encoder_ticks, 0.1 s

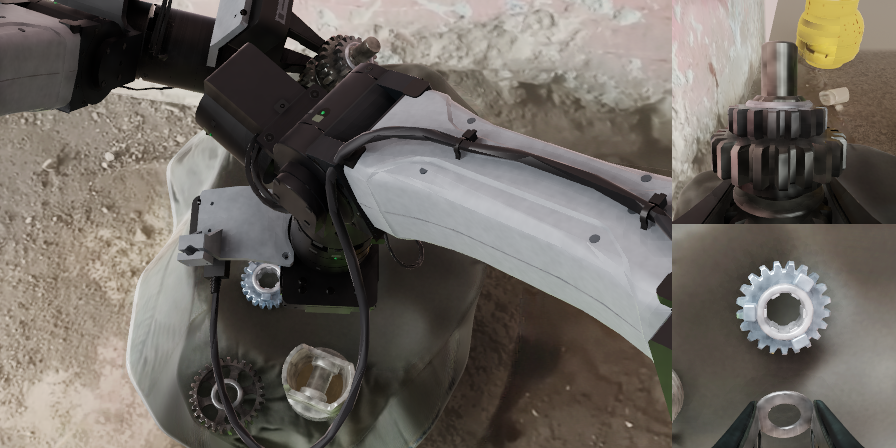R joints 50 119 89 -52 -2 -41, 264 17 40, 5 11 -99, 100 2 5, 26. L joints -19 123 76 2 71 42, 391 12 110, -8 -97 -24, -100 7 3, 39. Camera 25 -15 702, 39 3 -92, 4 -100 -2
2618,3407,3058,1452,2028,1582,26,1836,3451,2908,2073,2852,2530,39

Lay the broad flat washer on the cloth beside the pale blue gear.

2621,3417,3032,1483,2049,1599,21,1836,3451,2908,2073,2852,2530,0
